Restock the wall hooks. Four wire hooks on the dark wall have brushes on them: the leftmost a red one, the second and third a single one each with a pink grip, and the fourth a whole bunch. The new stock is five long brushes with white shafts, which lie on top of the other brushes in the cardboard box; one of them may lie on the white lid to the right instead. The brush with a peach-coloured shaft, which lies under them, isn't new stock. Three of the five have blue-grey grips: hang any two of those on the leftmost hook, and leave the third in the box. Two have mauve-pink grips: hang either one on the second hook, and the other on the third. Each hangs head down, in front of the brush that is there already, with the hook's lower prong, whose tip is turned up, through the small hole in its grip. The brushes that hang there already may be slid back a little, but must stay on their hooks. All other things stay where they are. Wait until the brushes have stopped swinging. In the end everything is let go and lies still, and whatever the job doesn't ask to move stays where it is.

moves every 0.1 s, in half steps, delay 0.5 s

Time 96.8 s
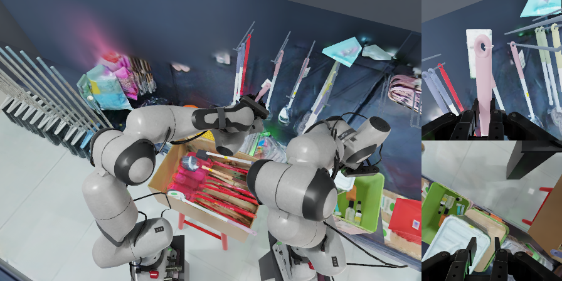C560 R640764366500600495400500495030e549648307 L557720444548515586582529450019e441653335

L537516562481494486490
L534516554482494489490
L528516549484496491490
L523516544486496493490
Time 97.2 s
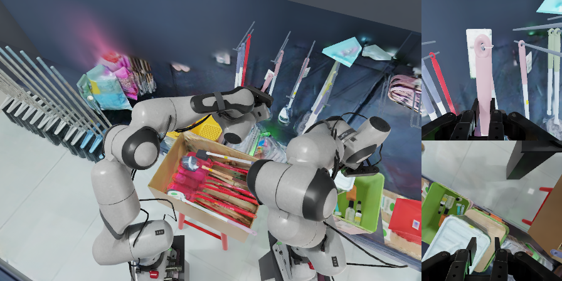C560 R640764366500600495400500495030e549648307 L562722454546520587585517451019e441662346

L520514539486496493490
L518516537486496493490
L517514535488498492490
L517514533489498494490
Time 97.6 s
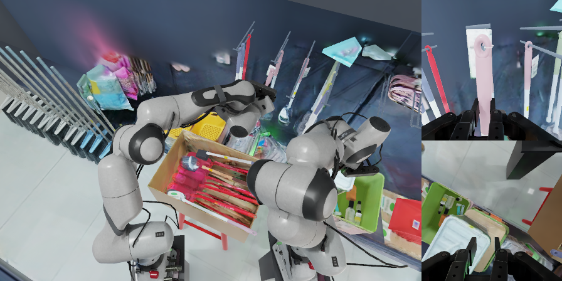C560 R640764366500600495400500495030e549648307 L566723461544523587588509453019e444669351

L514516530489498494490
L511516524489498496490
L510516518491500498490
L508516517491500498490
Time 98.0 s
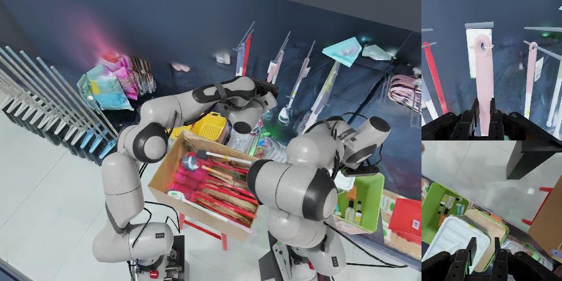C560 R640764366500600495400500495030e549648307 L568723464543524587589506455019e446672354

L505514515491500498490
L505514515491500498490
L505512513493500497490
L504508509
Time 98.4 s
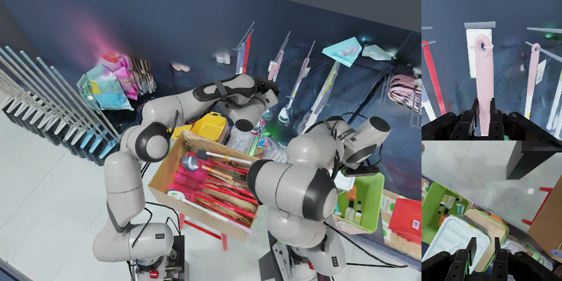C560 R640764366500600495400500495030e549648307 L569723466542525587590504456019e447674355

L503506505
hold
hold
hold
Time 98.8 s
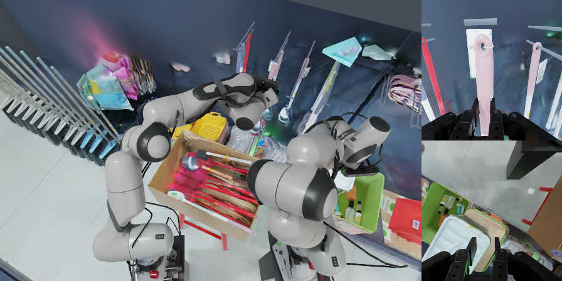C560 R640764366500600495400500495030e549648307 L570724468542527587590502456019e448675356

L497498496
L497498496
L497498496
L497498496
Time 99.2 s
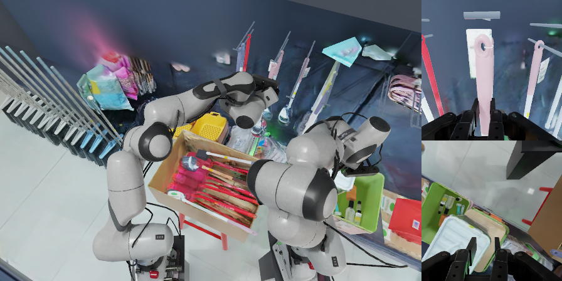C560 R640764366500600495400500495030e549648307 L570725469543528586590501456019e448677357

L497498496
L497498496
L497498496
L500496502
L505494505
L506494509
L509494514
L507496513
L506500511
L506504509
L506506509
L506506509
L506506507
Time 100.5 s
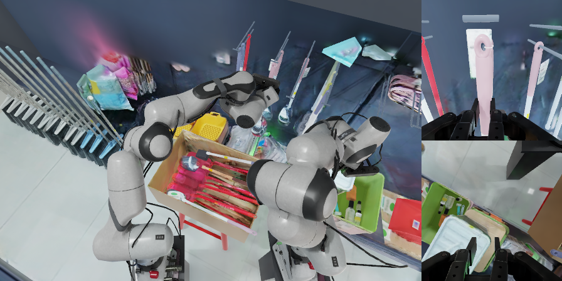C560 R640764366500600495400500495030e549648307 L571724469542527586590501456019e449677357

L505506505
L503504504
hold
hold
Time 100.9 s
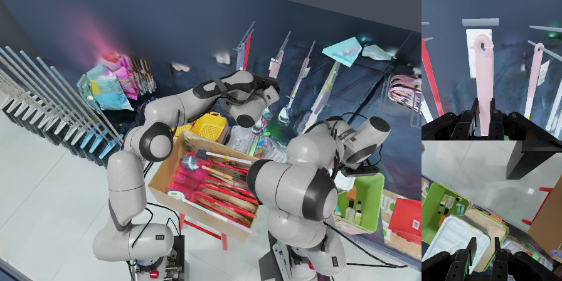C560 R640764366500600495400500495030e549648307 L571724470542527586590501456019e449677357

hold
hold
hold
hold
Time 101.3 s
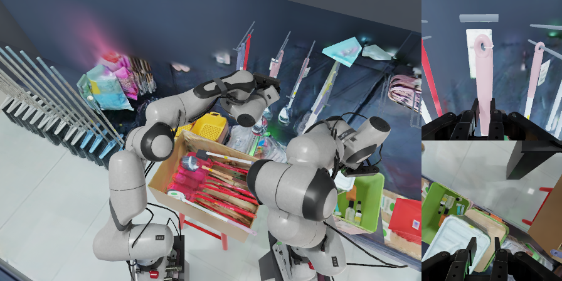C560 R640764366500600495400500495030e549648307 L572725470542527586590501456019e450678357

L502498500
L503498504
L503500505
L504502507
L506504509
L506508511
L507508513
L505510513
L502508512
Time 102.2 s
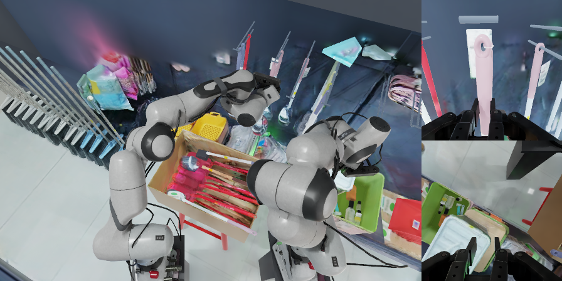C560 R640764366500600495400500495030e549648307 L572724471542527586590501456019e450679357

L502508508
L501506506
L501504504
L501502504
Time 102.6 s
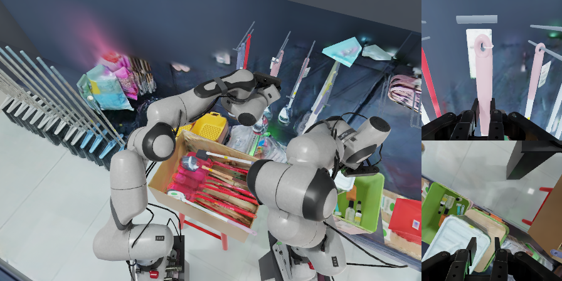C560 R640764366500600495400500495030e549648307 L573724472542527586590501456019e450680358

L501502504
L500504502
hold
hold
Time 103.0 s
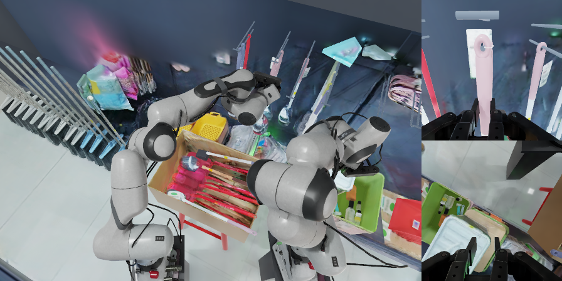C560 R640764366500600495400500495030e549648307 L573725473542527586590501456019e451681358

hold
hold
hold
hold
L500500502
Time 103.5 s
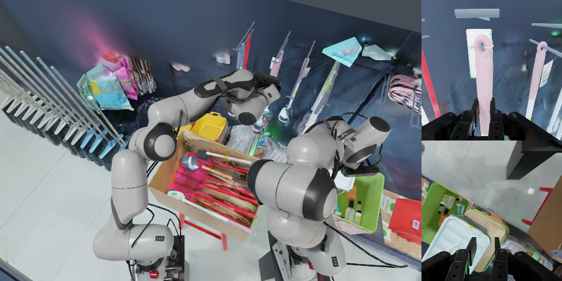C560 R640764366500600495400500495030e549648307 L573725473542528586590501456019e451681358

L503502504
L506504509
L507508515502502500490
L510512520
L513514526
L514512530
L517510533504500499490
L516508529
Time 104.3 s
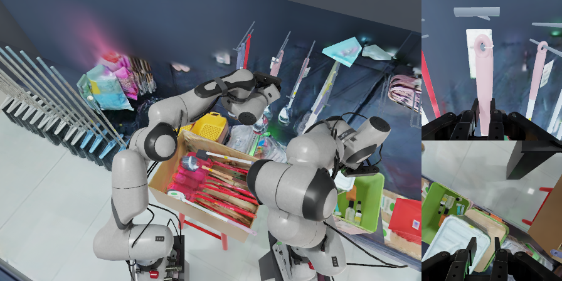C560 R640764366500600495400500495030e549648307 L573726474543527586590501456019e452683359

L513506524
L509504516
L504500511
L502498508
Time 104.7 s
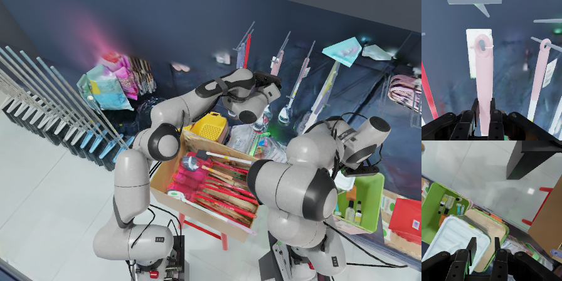C560 R640764366500600495400500495030e549648307 L574727476543527586589501455019e454686360

L499498506
L501498504502500500530
L500498502502500500530
L500498502502502500530
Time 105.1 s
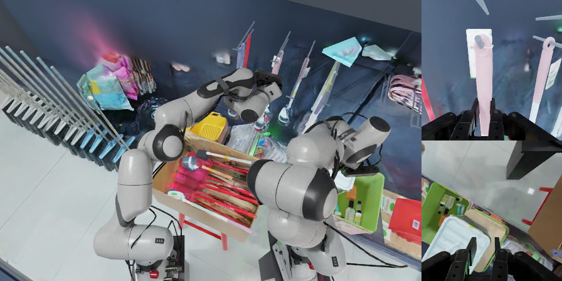C560 R640764366500600495400500495030e549648307 L576729479543527586590501455019e456689361

L502500500502502500521
L500504500500500500512
L500504498
L496504489
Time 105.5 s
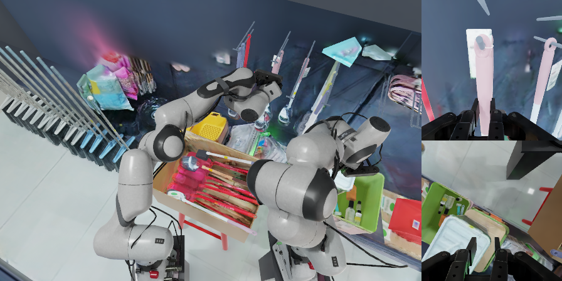C560 R640764366500600495400500495030e549648307 L576728480543527586590501456023e457690361

L490502482
L478502453496500501500
L465502428493502504500
L450502406489504508500
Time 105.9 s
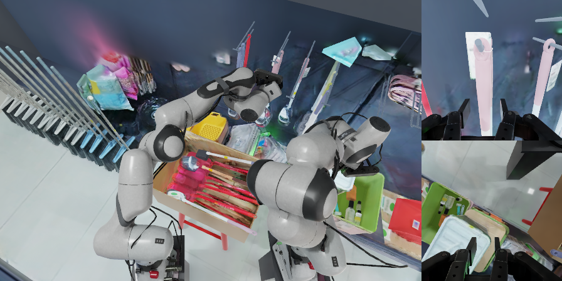C560 R640764366500600495400500495030e549648307 L576728480543526586589502455048e457690361

L438500394486506513500
L431504392483506518500
L430514386478508521500
L431522381477510527500
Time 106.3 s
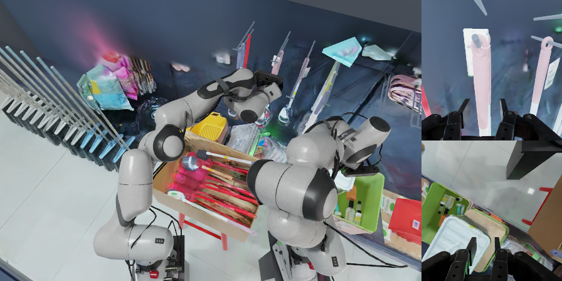C560 R640764366500600495400500495030e549648307 L577729478544527586589501454048e455689361

L430526380477512529500
L440524404482508524500
L440528404484508524500
L443534399485510526500
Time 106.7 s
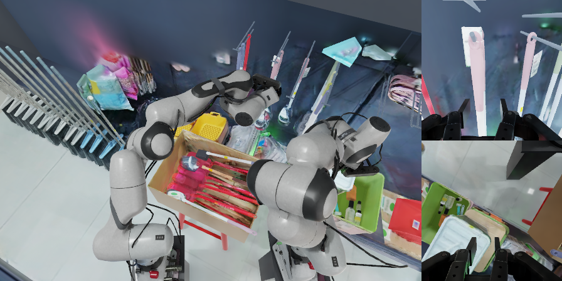C560 R640764366500600495400500495030e549648307 L573729466548534581586501448048e447679358

L443540389483514528500
L444534407486510523500
L442536406488512523500
L441540402489512525500
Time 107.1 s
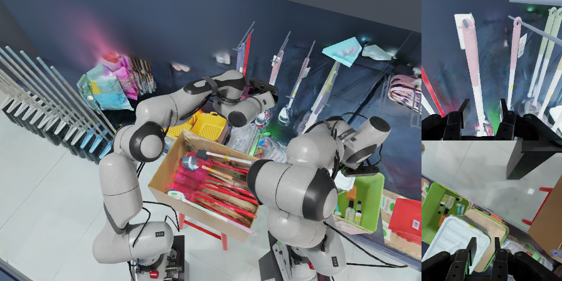C560 R640764366500600495400500495030e549648307 L569730455550544574582503443048e442671353

L439546392487516525500
L443540410490510522500
L440542408490512522500
L440546406491512524500
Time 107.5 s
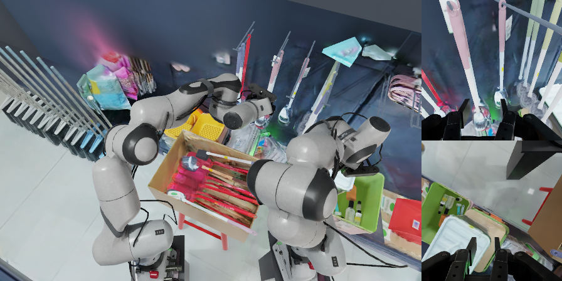C560 R640764366500600495400500495030e549648307 L566734443553553567576505436048e439665349

L438550396491516524500
L441544412492512522500
L439548412494512522500
L438550409495514524500
